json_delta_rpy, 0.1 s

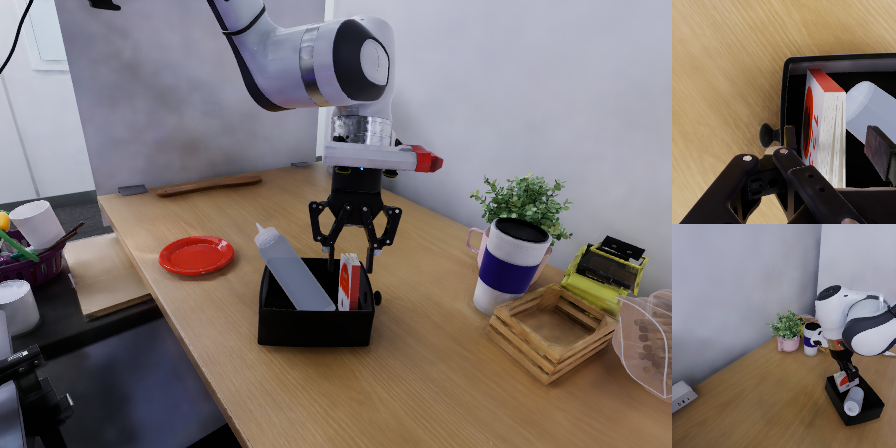R 588 27 98, -22 -27 -94, -78 63 0, 55. Camera 246 -275 399, 63 63 -45, 74 -67 9

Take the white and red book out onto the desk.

{}
